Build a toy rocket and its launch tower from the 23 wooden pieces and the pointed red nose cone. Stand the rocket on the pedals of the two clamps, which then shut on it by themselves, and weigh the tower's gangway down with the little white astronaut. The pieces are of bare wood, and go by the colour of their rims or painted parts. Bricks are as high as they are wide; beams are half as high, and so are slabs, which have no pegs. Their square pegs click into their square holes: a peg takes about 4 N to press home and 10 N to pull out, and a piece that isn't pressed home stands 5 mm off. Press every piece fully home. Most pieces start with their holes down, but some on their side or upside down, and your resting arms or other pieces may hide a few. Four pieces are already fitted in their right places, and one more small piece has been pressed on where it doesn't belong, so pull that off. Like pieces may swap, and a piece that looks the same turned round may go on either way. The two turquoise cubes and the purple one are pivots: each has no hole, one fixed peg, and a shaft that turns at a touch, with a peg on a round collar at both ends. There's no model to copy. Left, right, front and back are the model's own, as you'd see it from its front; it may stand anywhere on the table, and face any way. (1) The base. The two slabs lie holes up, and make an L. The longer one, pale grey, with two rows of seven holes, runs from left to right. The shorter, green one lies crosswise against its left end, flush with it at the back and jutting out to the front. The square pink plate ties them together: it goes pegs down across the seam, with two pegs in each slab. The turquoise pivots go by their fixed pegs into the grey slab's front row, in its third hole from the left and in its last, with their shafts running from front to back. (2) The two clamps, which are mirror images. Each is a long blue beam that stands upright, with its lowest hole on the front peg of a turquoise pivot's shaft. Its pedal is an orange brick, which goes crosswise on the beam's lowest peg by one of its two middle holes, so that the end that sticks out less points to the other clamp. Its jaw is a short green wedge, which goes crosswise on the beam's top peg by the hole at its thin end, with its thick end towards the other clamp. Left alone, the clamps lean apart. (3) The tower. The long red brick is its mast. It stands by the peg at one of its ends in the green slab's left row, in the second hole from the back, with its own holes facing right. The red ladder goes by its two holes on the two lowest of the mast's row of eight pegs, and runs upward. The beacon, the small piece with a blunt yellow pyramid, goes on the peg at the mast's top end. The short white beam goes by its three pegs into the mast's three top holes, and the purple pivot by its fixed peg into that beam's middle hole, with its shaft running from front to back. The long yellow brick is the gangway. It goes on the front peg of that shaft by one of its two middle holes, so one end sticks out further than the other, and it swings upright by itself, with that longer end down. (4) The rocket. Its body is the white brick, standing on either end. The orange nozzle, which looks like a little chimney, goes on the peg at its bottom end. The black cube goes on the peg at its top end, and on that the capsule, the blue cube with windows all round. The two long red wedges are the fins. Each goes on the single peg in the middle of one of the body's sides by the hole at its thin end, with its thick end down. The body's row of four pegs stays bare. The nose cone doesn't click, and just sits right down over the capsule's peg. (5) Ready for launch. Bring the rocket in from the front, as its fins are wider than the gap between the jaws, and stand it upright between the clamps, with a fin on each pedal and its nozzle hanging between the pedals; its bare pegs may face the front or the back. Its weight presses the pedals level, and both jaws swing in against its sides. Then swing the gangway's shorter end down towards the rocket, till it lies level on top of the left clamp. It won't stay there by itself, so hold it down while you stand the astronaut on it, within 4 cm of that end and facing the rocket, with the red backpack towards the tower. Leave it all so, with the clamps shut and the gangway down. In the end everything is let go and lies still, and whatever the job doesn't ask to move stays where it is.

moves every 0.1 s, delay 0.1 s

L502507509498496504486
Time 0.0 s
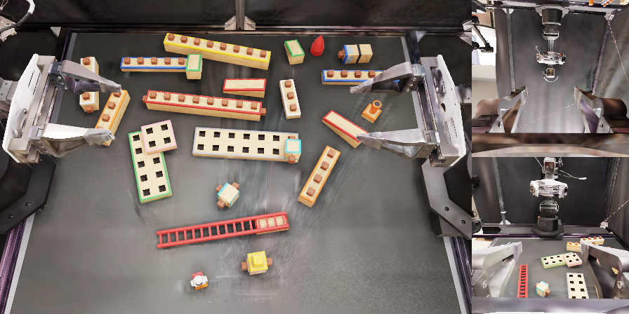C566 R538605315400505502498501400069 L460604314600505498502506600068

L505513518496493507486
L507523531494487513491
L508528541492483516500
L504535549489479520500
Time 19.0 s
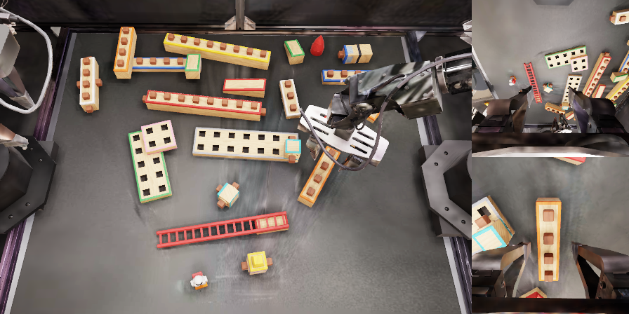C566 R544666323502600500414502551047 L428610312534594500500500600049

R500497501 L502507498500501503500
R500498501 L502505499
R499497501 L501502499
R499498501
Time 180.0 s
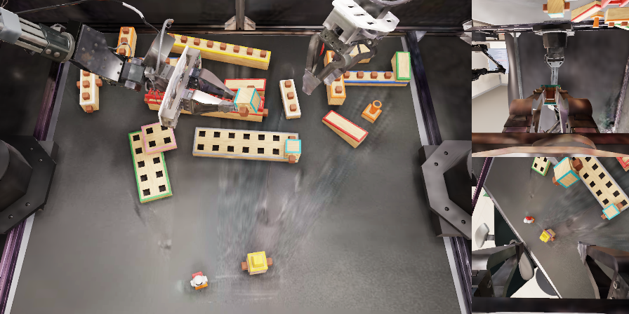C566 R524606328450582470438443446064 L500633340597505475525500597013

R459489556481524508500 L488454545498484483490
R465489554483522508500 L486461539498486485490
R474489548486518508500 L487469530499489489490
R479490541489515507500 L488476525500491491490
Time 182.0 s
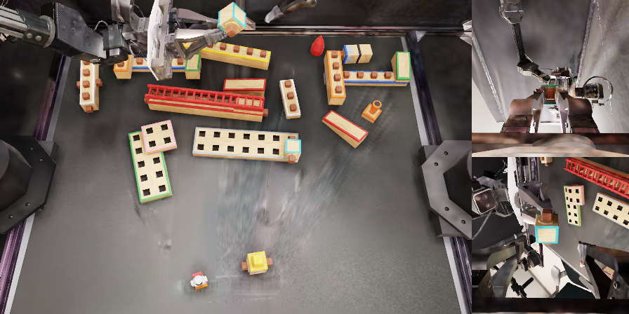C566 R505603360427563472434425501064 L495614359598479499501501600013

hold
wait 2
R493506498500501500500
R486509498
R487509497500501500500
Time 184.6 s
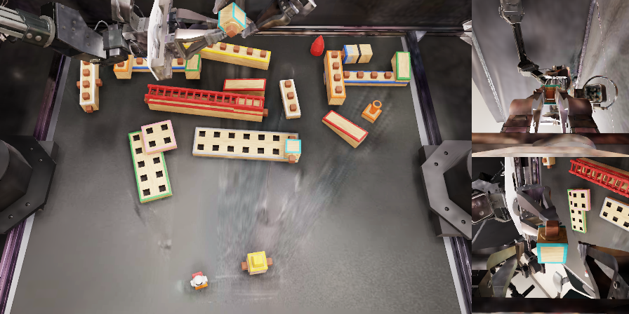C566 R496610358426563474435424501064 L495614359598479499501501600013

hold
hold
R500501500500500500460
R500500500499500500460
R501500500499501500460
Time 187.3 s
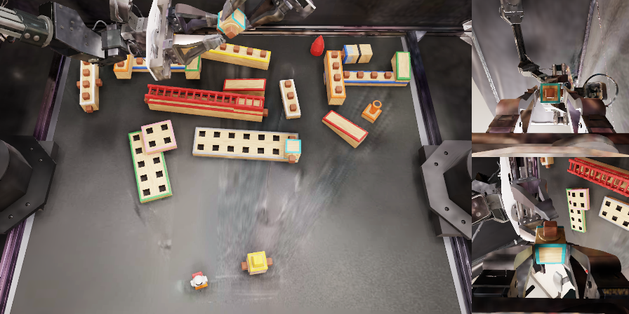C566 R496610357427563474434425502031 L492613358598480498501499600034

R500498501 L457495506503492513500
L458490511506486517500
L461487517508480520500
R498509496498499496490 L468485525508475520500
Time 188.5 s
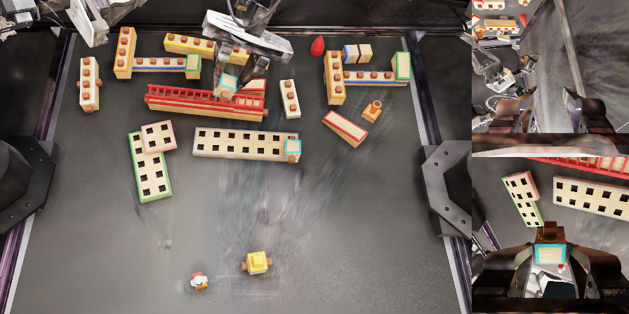C566 R493639343464587466407464507031 L462600368576532556450474583034

R506568476506500472490 L470510456483500521500
R506558484506501479490 L469513444481506521500
R505552488505500484490 L469514437480510521500
R505541494504500490490 L470514434481515521500
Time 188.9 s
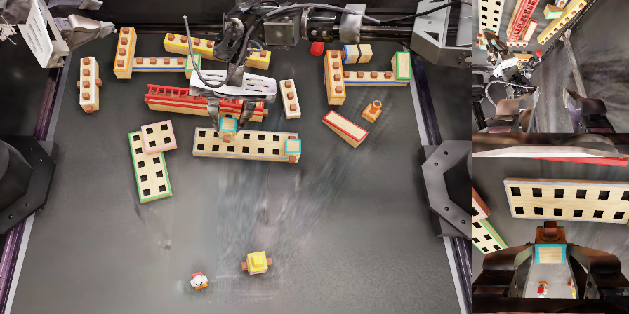C566 R495660335491595470400493507031 L450603351565560546457479588034

R504534496503500493490 L471515433482517521500
R503522498502501496490 L473515437484517522500
R503515498501500497490 L476515440486517523500
R504511498500500497490 L479513450489515522500
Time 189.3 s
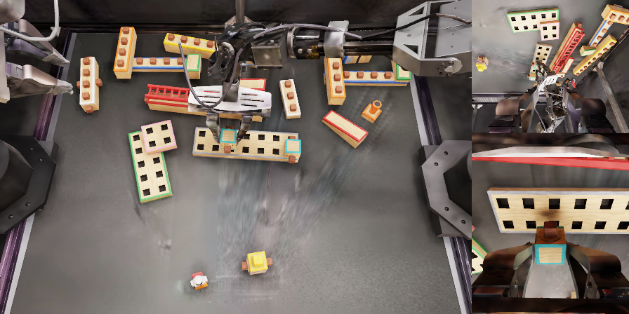C566 R495667334496596473400498507031 L438608328554582518481491598034

R505511497500500497490 L481512457491513521500
R505510497500500497490 L485509468494509518500
R505510497500500497490 L488507476496507515500
R504508497 L495504487498504509500
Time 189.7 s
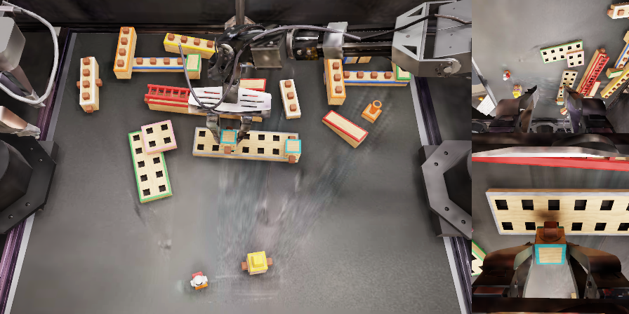C566 R495668334497596474400498507031 L430611313537593502498499600034

R502504498 L501503495500501505500
R501502500 L503502500
R501502500 L504502501
L504502501
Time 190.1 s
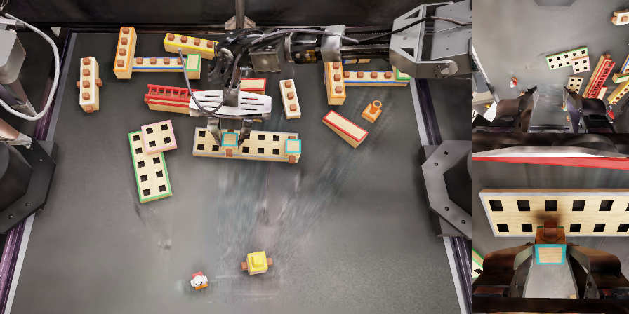C566 R496670333498596474400500507031 L429611311533595499501501600034

L504502500
L503501501
L502500500
hold
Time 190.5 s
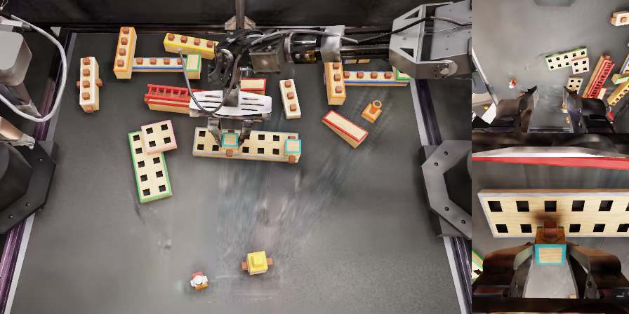C566 R496670333498596474400500507031 L430612311531595500500500600034

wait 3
R500499501
R501499503
R501499503
R501499503
R501500502
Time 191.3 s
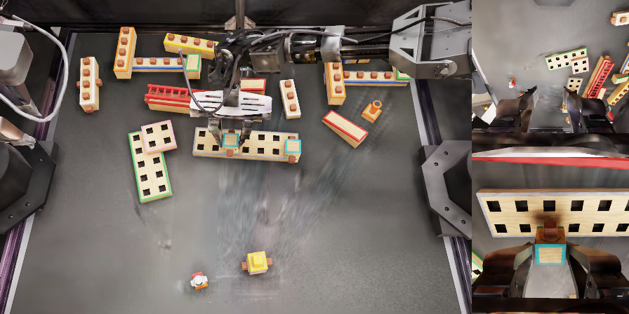C566 R496670333499596473400501507031 L430611311531595500500500600034

R500500503
R500501503
R500501503
R500501503
R500501502
R500502503
R500502503
R500502503
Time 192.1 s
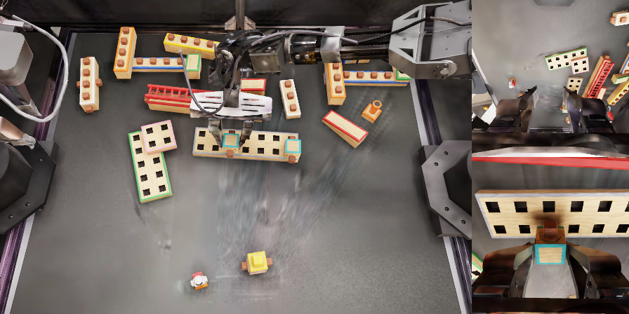C566 R496671333499596473400501507031 L430611311531595500500500600034

R499501503
R500500500
hold
R501500500
R501499501
R501497501
R501496500
R500496501
R500493501
R501490500
R499487501502500500490
R497484502504500501490
R495485503503500502490
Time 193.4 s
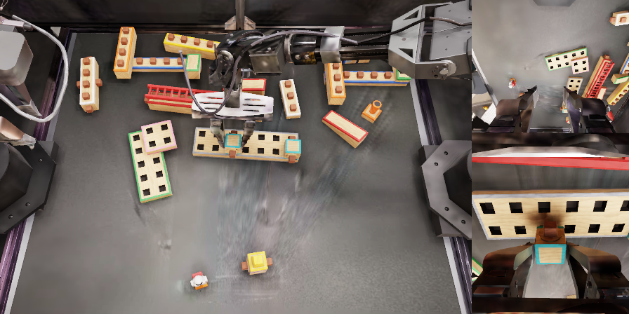C566 R498671333501596474400503507031 L430611311531595500500500600034

R493485501502499503490
R493487501501500504490
R492489501501500504490
R494491501501500504490
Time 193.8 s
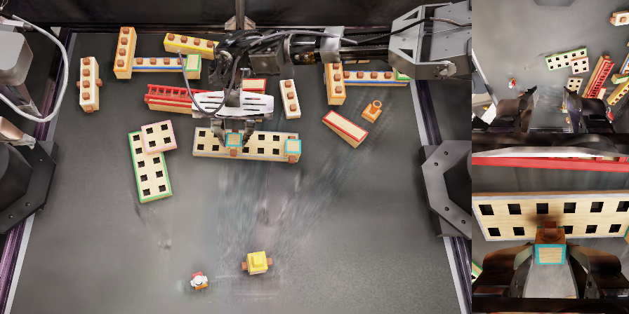C566 R498670334502597475400504507031 L430611311531595500500500600034

R494492500501500503490
R494491500501500503490
R496492500
R495492499
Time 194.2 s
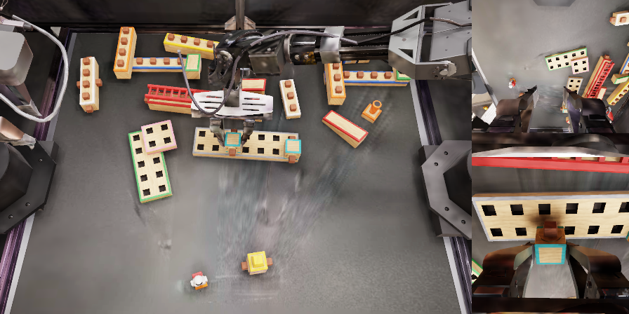C566 R497670334501597475400503507031 L430611311531595500500500600034

R495492500
R495491500
R495492500
R496492500
R496493500
R498495500
R499497501
R499498501
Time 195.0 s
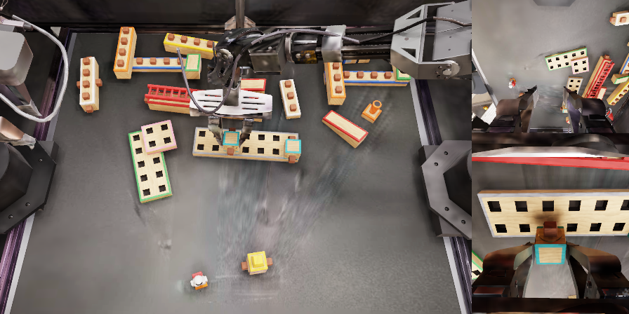C566 R497669334500597476400502507031 L430611311531595500500500600034

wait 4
R501501502
R502502503
R501504503
R501507501
R502508501
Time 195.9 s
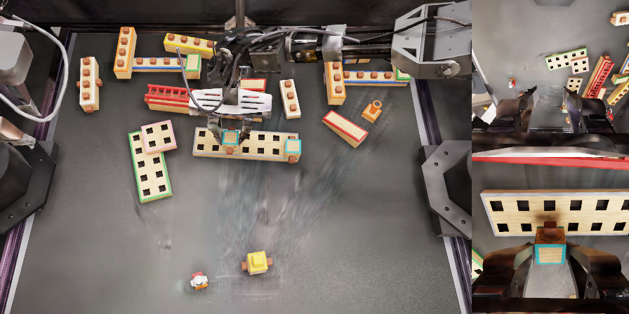C566 R496668334499597476400501507031 L430611311531595500500500600034

R502508502
R504509500
R504509500
R504509500
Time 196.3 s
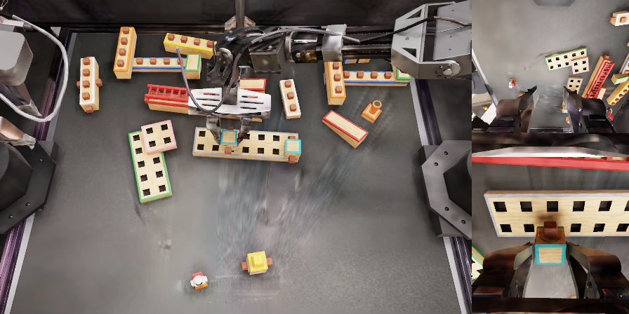C566 R495668334498597477400500507031 L430611311531595500500500600034

R505510500
R505511501
R504511500
R505511500
R506511500
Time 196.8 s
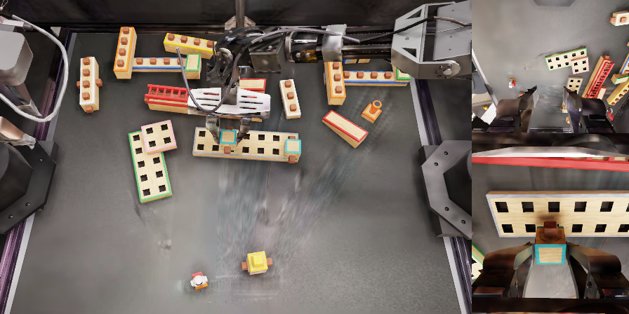C566 R495669334497597477400499508031 L430611311531595500500500600034

R505512500
R506512500
R505511500
R503509499
R503507501
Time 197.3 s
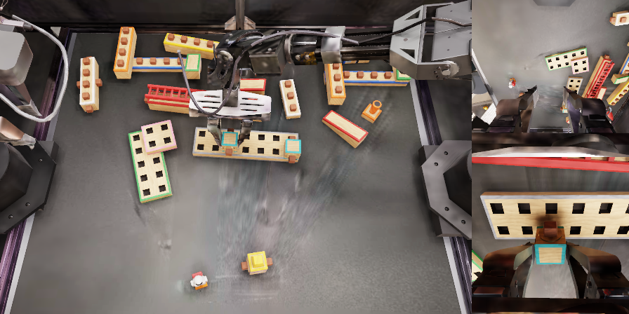C566 R496670334498597476400500507031 L430611311531595500500500600034

R502507500
R502506501
R501506501
R502507501
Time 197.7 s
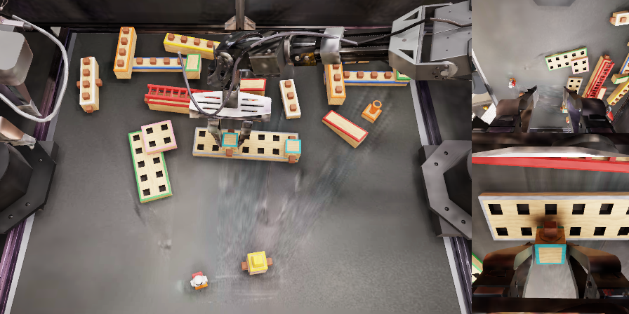C566 R496671334499597476400500507031 L430611311531595500500500600035

R500500500
hold
hold
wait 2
R499497500
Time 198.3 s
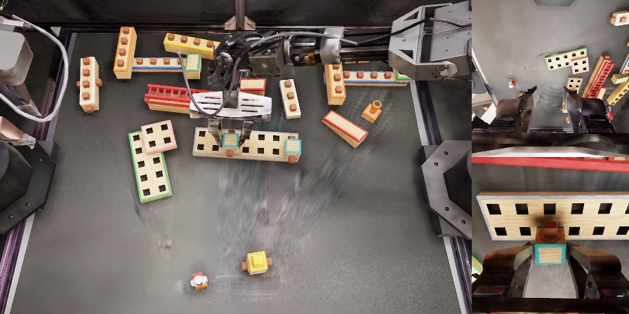C566 R496671334499597476400501507031 L430611311531595500500500600035

R499494500
R499491500
R498489501
R497490501
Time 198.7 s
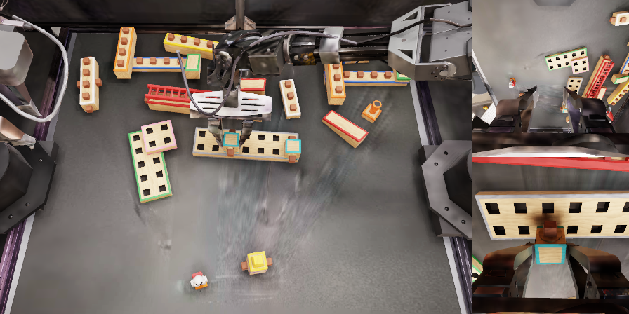C566 R497670334501597476400502507031 L430611311531595500500500600035

R497491501
R497494501
R497496501
R498498502
R497499501
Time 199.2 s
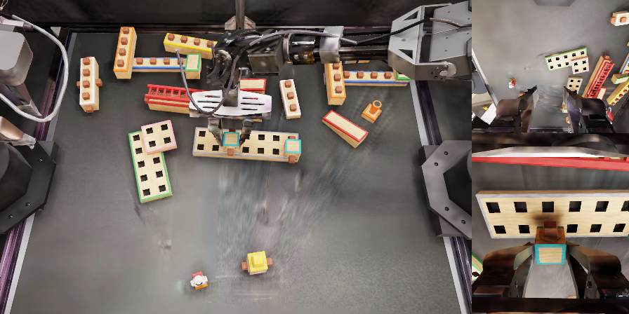C566 R497670334501597476400502507031 L430611311531595500500500600035

R498499501
R498498501
R499499500
R499498500
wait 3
R499497500
hold
hold
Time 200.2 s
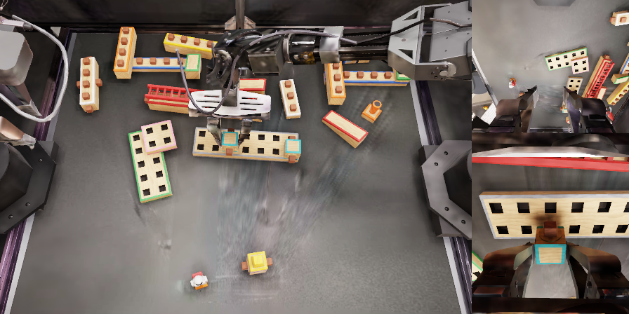C566 R496670334500597476400501507031 L430611311531595500500500600035

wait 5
R501500500
hold
hold
hold
R501501500
R501501501
R501501501
R500501501
R500501501
R500502502
hold
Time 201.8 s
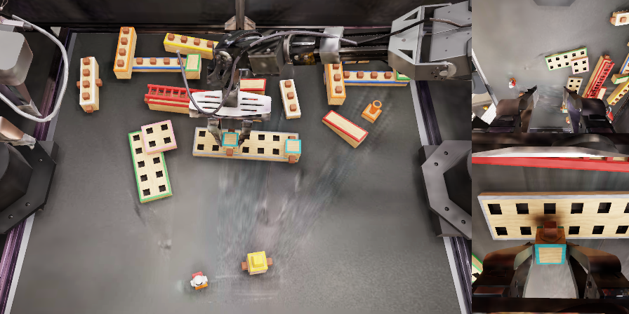C566 R496670334500597476400501507031 L430611311531595500500500600035

hold
R500502501
hold
R500502500
R501503500
R500502500
R500503500
R500503500
R500503501
R501504500
R501504500
R501504501
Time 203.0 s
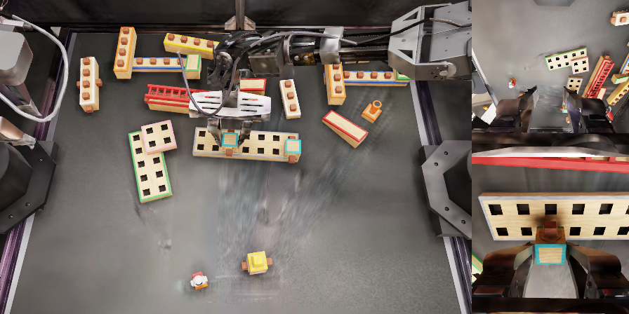C566 R496671334499597476400501507031 L430611311531595500500500600035

R500504501
R501506500
R500506501
R501506501
R500500500
R500500500
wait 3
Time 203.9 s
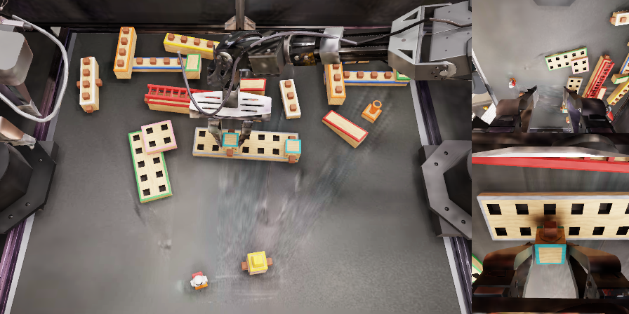C566 R496671334500597476400501507031 L430611311531595500500500600035

hold
R498498501
R498495500
R499493500
R499491501
R498493502
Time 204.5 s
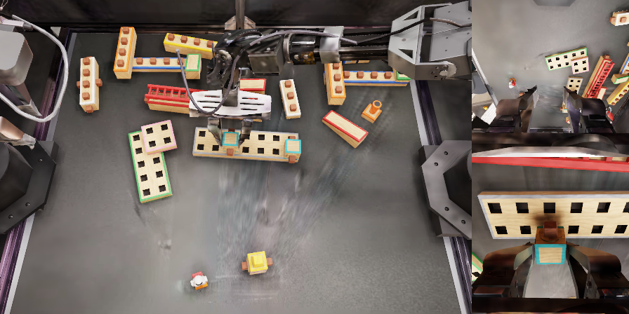C566 R496670334500597476400502506031 L430611311531595500500500600035

R498494501
R498496501
R498499501
R498500501
R498500501
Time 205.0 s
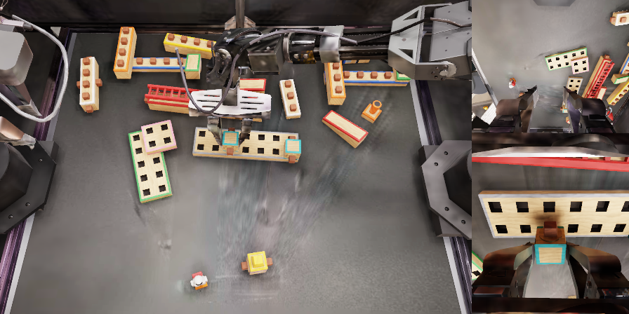C566 R496669334500597476400502506031 L430611311531595500500500600035

hold
hold
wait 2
R500501500
R501502500
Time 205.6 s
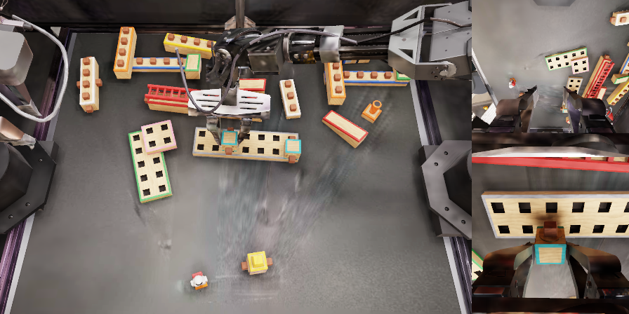C566 R496669334499597476400501507031 L430611311531595500500500600035

R502502500
hold
R501501500
R501502500
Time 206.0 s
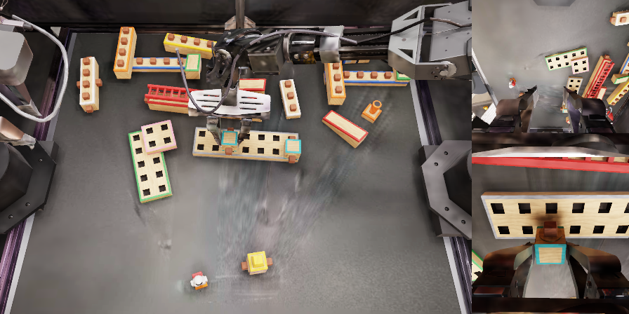C566 R496670334499597476400501507031 L430611311531595500500500600035

hold
R500502500
R500502500
R500503500
R500503499
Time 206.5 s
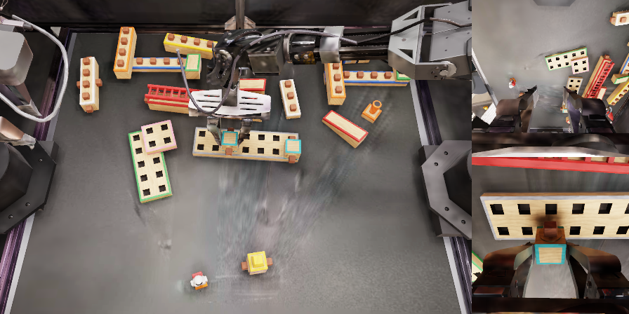C566 R496670334499597476400501507031 L430611311531595500500500600035

R501503500
R500504499
R501504500
R500504499
R500504500
R500504500
R501505499
R501504500
R500504500
R501505499
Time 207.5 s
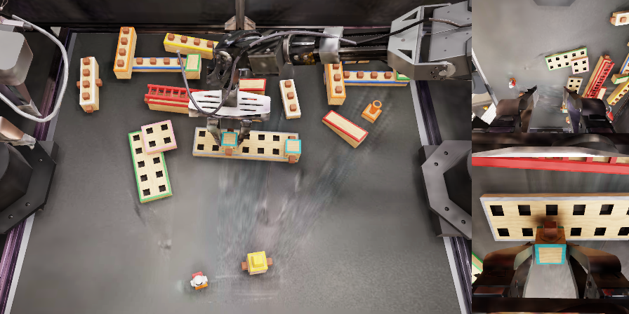C566 R496671334499597476400501507031 L430611311531595500500500600035

R501504500
R501504500
R500500500
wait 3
R500497500
R500494500
R499490499
R499488498
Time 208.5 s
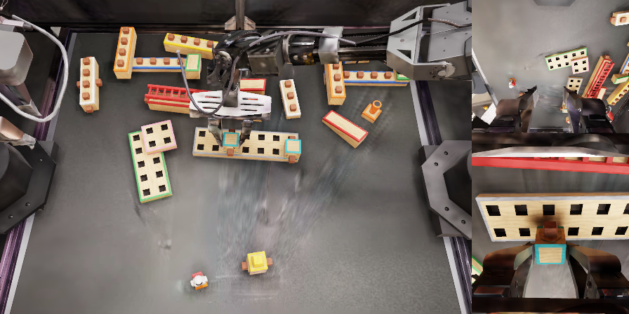C566 R497671334501597476400502507031 L430611311531595500500500600035

R497488498
R496489499
R496489499501500503490
R495491499501500503490
R496493499501500503490
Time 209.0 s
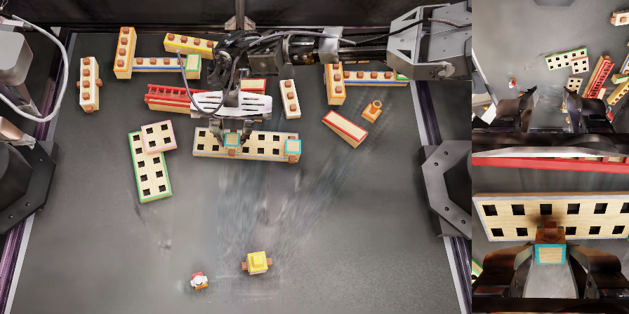C566 R497671334502597475400503507031 L430611311531595500500500600035

R496494499501500503490
R497494498
R497494498
R498493498
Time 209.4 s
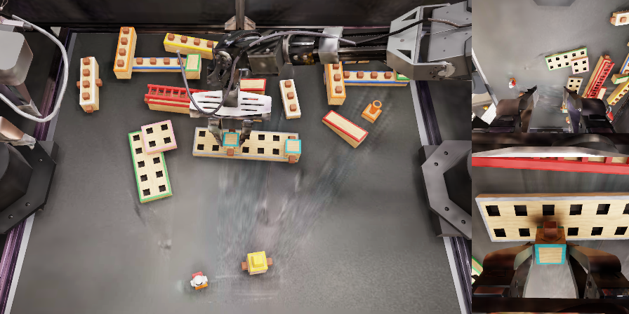C566 R497671334500597476400502507031 L430611311531595500500500600035

R498493498
R498494498
R498494498
R499494498
R498493499
R499494499
R499494499
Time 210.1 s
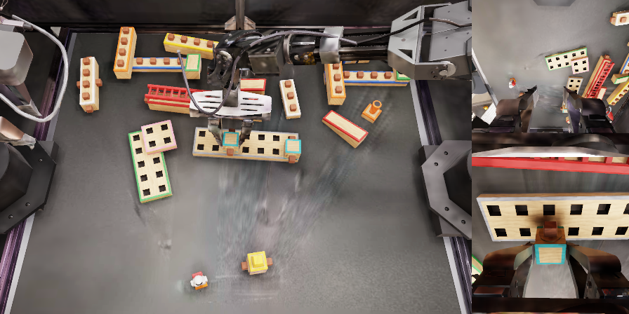C566 R496670334500597476400501507031 L430611311531595500500500600035

R500497499
R500498499
hold
hold
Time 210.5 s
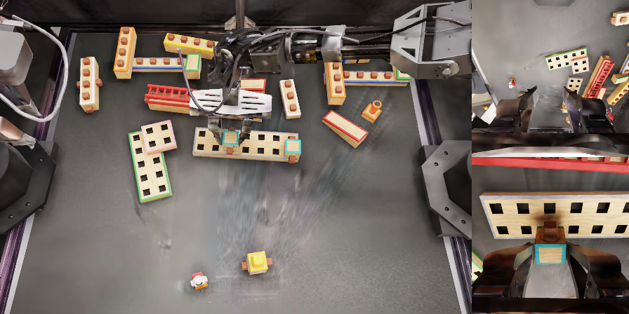C566 R496669334499597476400501507031 L430611311531595500500500600035

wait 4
R500501501
R500502500
R500503500
R500503500
R500504500
R499504500
R500504500
R500505499
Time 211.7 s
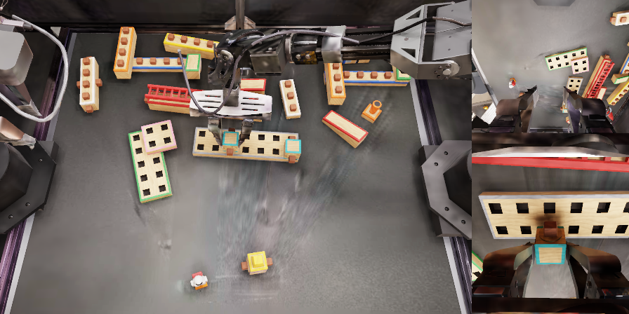C566 R496670334499597476400500507031 L430611311531595500500500600035

R499505500
R500505500
R500504499
R500505499
R500505500
R500506500
R500505500
R500506500
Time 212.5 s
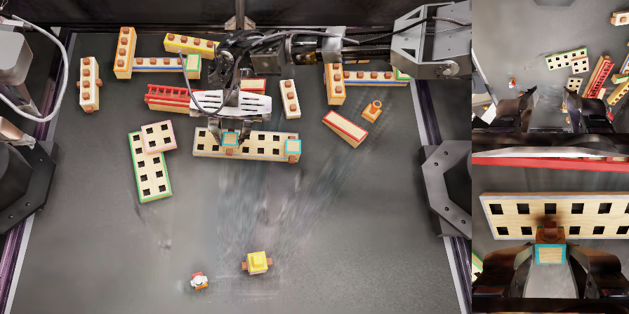C566 R496670334498597476400500507031 L430611311531595500500500600035

R501506499
R500505500
R501507500
R501507499
R501506500
R500500500
